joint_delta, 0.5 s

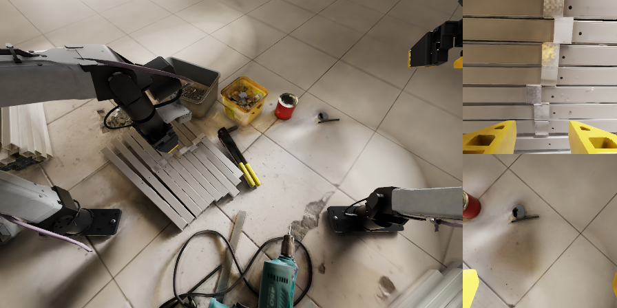R joints -13 76 99 -84 -5 -10, 267 -448 317, 49 -2 -87, -3 -100 1, 94. L joints -48 92 71 -63 0 -3, 202 172 110, 6 -7 -100, -71 -71 0, 36. Camera -77 -4 552, 47 -2 -88, -1 -100 2

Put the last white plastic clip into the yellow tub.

L495452369503502486501
